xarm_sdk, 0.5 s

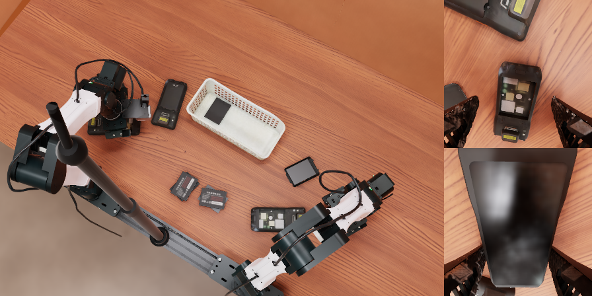R 296 -378 24, -1 0 -100, -51 -86 0, 70. L 214 284 57, 14 -5 -99, -79 -60 -8, 93. Camera -54 -205 1394, 24 15 -96, 52 -85 0
right.set_servo_cartesian([296.4, -378.3, 24.5, 179.9, 0.5, -30.5])
right.set_gripper_position(618)
left.set_servo_cartesian([213.7, 283.7, 57.4, -175.1, -7.2, -53.5])
left.set_gripper_position(819)

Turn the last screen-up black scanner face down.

right.set_servo_cartesian([294.3, -350.6, 83.6, 187.8, -8.0, -32.6])
right.set_gripper_position(436)
left.set_servo_cartesian([226.8, 240.3, 84.9, -175.4, -26.6, -39.8])
left.set_gripper_position(823)
